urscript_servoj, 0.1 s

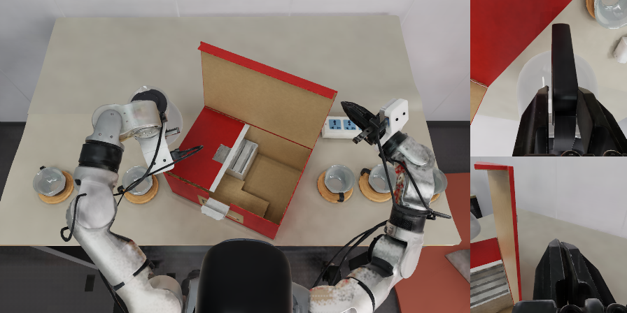R joints -52 -56 -4 22 46 33 50, 407 -191 281, 73 68 -3, 68 -73 -1, 0. L joints -120 63 -106 41 -5 -62 -73, 346 205 217, 33 8 -94, -35 94 -4, 19. Camera -6 5 876, 43 4 -90, 6 -100 -1
servoj([-0.9000, -0.9738, -0.0736, 0.3779, 0.8020, 0.5792, 0.8719]) # right
rq_move(255) # right
servoj([-2.0953, 1.1059, -1.8513, 0.7205, -0.0957, -1.0739, -1.2693]) # left
rq_move(194) # left

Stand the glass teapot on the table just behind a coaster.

servoj([-1.9945, 1.0846, -1.8671, 0.8160, -0.0175, -1.0633, -1.1866]) # left
rq_move(255) # left
